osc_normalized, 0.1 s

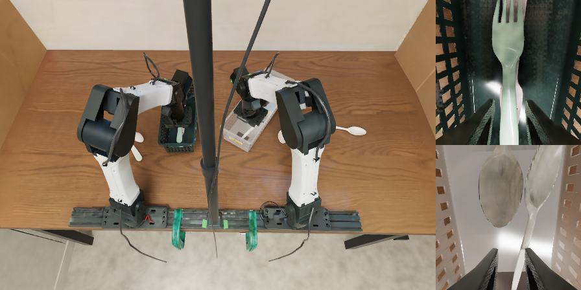R 349 -125 35, 12 -10 -99, -56 -83 2, 26. L 333 137 38, 16 2 -99, 2 -100 -1, 31. Camera -182 -16 838, 48 1 -88, 1 -100 -1

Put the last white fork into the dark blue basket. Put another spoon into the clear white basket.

[0.009, 0.004, 0.025, 0.003, -0.007, 0.000, 0.42, 0.005, 0.001, 0.028, 0.000, -0.006, 0.000, 0.32]
